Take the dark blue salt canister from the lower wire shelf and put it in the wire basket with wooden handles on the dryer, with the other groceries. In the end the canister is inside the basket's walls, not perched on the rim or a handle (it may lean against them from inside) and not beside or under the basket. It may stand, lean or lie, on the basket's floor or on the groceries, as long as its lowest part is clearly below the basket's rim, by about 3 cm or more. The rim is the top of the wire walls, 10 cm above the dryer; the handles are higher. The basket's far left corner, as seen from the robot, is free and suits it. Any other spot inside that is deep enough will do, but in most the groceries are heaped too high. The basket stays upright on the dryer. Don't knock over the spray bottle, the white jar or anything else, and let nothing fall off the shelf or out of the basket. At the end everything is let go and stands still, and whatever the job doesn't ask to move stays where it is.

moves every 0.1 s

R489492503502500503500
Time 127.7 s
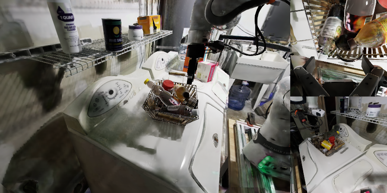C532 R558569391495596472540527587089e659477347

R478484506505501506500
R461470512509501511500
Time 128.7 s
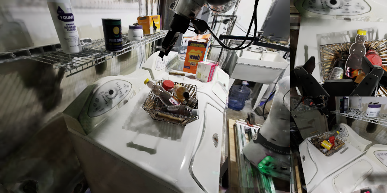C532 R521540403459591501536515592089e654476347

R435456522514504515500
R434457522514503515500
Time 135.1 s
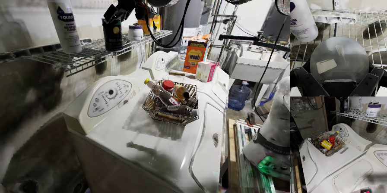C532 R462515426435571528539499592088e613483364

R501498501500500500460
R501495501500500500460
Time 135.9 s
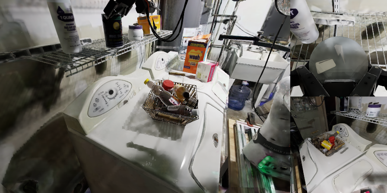C532 R463510426436572528539499592084e613483364

R498483500
R498488500
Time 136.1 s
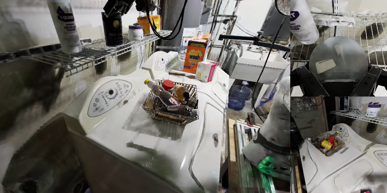C532 R463509426436572528539499592084e613483364

R498490500
R498490500
R498489500
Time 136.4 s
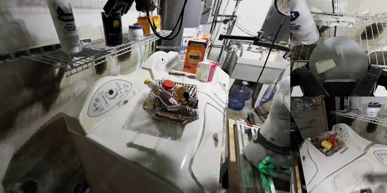C532 R463509426436572528539499592084e613483364

R498490500
R499493500
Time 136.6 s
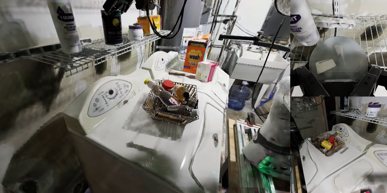C532 R463507426435571528539499592084e613483364

R500497500
hold
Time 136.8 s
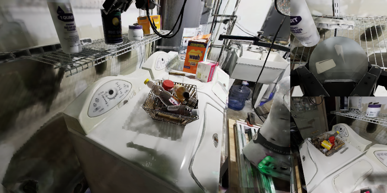C532 R463507426435571528539499592084e613483364

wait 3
R511500493499499498490
R522499486499498497490
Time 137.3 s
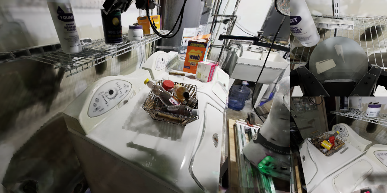C532 R463507426435571528539499592084e613483364

R535501479499498495490
R546502473498498494490
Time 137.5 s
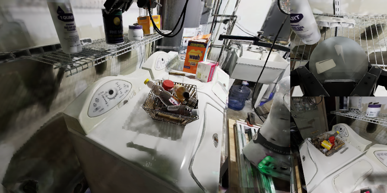C532 R465506424436572527539499592084e615482363

R554505469498498493490
R546505474499498494490
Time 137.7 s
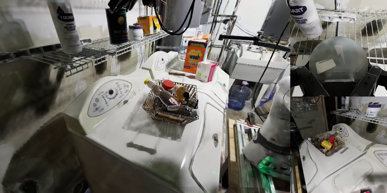C532 R471506420438574527538499592084e620480360

R547511474499498494490
R547516473499498494490
